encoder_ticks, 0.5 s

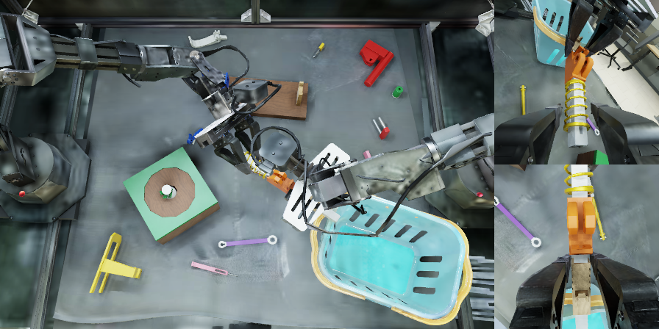R joints 16 0 19 -17 60 58, -59 -83 147, 19 26 -95, 83 -56 2, 18. L joints 24 17 19 -75 64 85, -3 1 142, -73 -53 -43, -68 52 51, 34. Camera -248 -5 862, 32 2 -95, 2 -100 -2
2233,2045,2262,1850,2732,2708,18,2318,2244,2270,1189,2777,3021,34

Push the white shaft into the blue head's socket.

2233,2045,2262,1850,2732,2708,0,2413,2174,2259,1260,2874,2965,34
